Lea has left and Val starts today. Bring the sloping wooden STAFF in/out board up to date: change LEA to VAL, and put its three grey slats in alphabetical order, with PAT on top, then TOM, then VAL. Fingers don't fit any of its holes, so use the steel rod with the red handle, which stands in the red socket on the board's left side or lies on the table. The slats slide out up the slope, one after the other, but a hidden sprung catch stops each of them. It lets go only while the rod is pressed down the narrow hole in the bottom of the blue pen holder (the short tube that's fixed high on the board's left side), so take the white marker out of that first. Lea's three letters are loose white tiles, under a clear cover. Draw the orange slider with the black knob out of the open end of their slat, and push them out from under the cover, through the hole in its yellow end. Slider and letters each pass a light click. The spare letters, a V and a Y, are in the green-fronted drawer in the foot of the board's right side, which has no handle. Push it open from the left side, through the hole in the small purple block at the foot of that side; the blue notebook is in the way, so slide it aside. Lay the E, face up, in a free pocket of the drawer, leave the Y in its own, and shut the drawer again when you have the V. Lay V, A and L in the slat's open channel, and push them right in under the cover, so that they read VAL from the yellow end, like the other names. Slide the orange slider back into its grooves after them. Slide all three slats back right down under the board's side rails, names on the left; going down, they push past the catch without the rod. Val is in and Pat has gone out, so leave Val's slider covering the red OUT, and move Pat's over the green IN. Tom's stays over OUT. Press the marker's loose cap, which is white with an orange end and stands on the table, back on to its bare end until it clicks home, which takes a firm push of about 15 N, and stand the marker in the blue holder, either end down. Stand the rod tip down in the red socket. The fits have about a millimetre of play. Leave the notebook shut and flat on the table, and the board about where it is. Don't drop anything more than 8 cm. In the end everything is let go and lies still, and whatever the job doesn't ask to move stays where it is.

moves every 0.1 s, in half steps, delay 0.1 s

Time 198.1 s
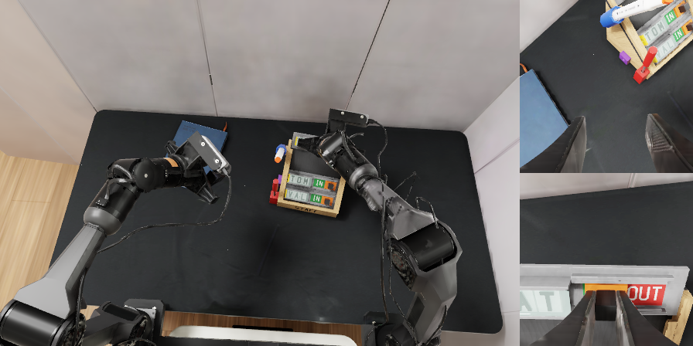C565 R546710365509588547598501480014 L478685336546578542563505422043

R496508494 L496506506
R498506496 L496506504
R498504498 L496506504
R498504498 L498504502
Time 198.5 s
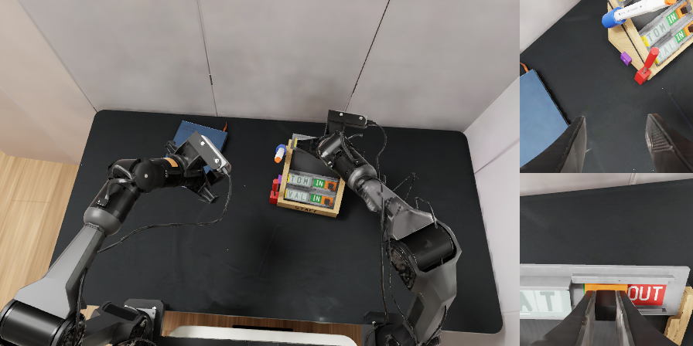C565 R546711364509588547598501480014 L478685336546578542564505423043

L498504502
hold
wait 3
R500502500500500500515
R500502500500500500515
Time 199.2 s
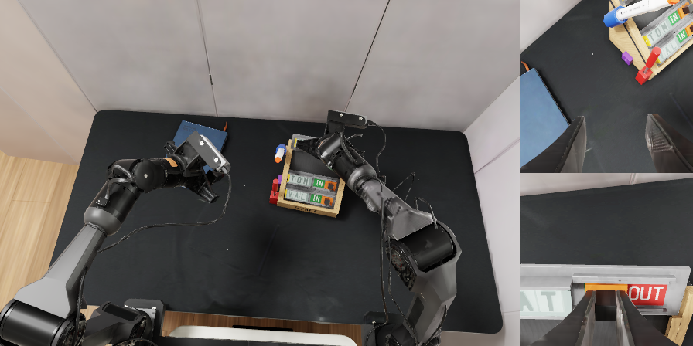C565 R546711364509588547598501480016 L478685337545578542564505423043

R500502500500500500511
hold
hold
hold
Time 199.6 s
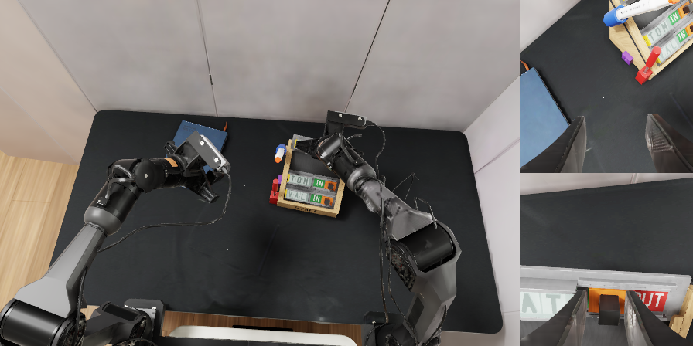C565 R545711364509588547598501480027 L478686337545578542564505423043

R506482508
R511466515
R510458532500500498540
R506458540498500498540
R496478544494490492526
